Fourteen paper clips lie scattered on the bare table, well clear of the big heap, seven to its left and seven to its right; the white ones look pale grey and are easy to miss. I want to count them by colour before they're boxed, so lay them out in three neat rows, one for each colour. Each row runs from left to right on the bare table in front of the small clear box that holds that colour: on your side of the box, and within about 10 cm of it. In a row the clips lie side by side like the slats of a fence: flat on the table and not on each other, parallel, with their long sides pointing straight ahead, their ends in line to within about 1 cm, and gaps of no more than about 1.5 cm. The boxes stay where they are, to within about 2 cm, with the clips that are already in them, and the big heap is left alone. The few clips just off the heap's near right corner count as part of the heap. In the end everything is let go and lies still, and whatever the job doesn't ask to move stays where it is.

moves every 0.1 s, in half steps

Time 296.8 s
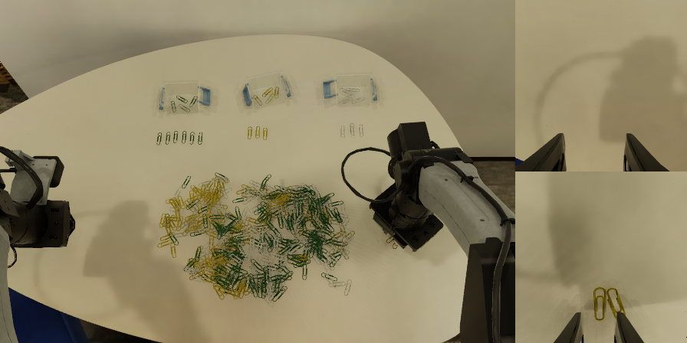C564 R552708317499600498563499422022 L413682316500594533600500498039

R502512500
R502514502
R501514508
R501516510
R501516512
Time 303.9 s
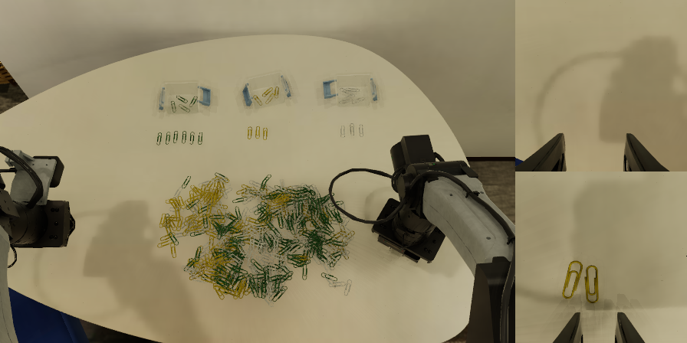C564 R552707311500600496584498445022 L413682316500594533600500498039

R499500512
R499500512
R499500512
R499500512
R499500512
R499500510
R499500506
hold
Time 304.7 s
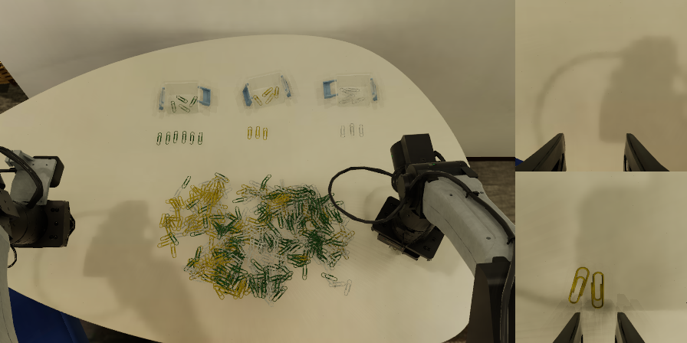C564 R552707313500600498584499447022 L413682316500594533600500498039

hold
hold
hold
R500504500500502500491
R502508500500502500491
R502512500500502500495
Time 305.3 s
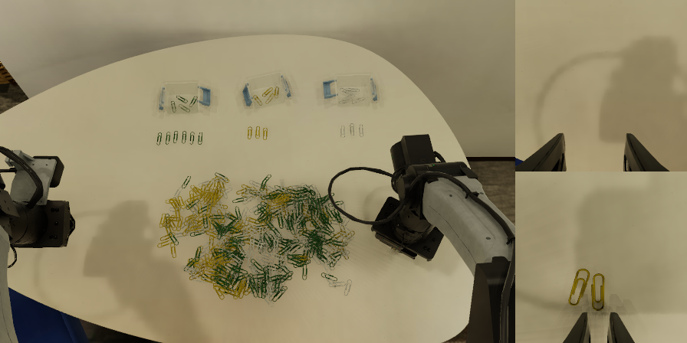C564 R552708313500600499585499447014 L413682316500594533600500498039

R502514500
R500510502
R500506502
hold
hold
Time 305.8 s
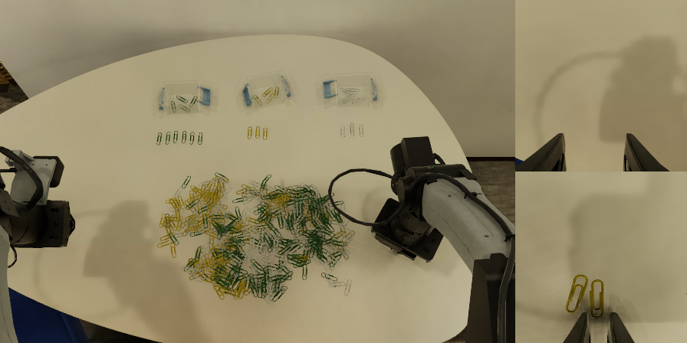C564 R552709313500600499584499446014 L413682316500594533600500498039

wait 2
R500506500
R500510500
R500514500
R500514500
R500508500
R500508500
R500508498
R500508498
R500508498
R500508498
R500508498
R500508498
R500508498498500500494
